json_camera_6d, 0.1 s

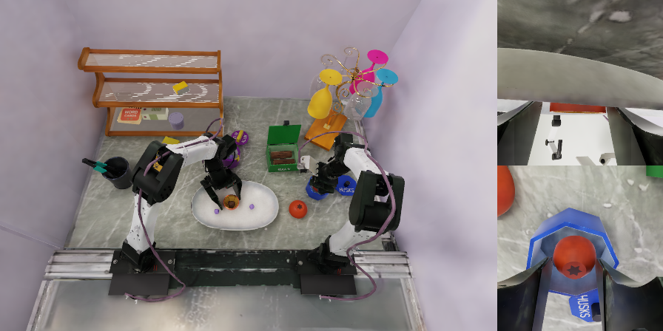R 271 73 1041, -41 39 82, 14 -87 48, 45. L -73 128 1005, 18 77 62, 84 -44 31, 70. Camera 976, 5 -48 -87
{"right": {"position": [0.271, 0.073, 1.041], "rotation": [-0.899, -0.311, -0.307, 0.138, -0.868, 0.476], "gripper": 0.045}, "left": {"position": [-0.073, 0.128, 1.005], "rotation": [-0.507, -0.466, 0.726, 0.844, -0.441, 0.306], "gripper": 0.070}}

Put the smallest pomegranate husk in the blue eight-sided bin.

{"right": {"position": [0.271, 0.074, 1.041], "rotation": [-0.901, -0.312, -0.303, 0.137, -0.865, 0.482], "gripper": 0.033}, "left": {"position": [-0.070, 0.126, 1.003], "rotation": [-0.510, -0.459, 0.727, 0.839, -0.450, 0.305], "gripper": 0.070}}
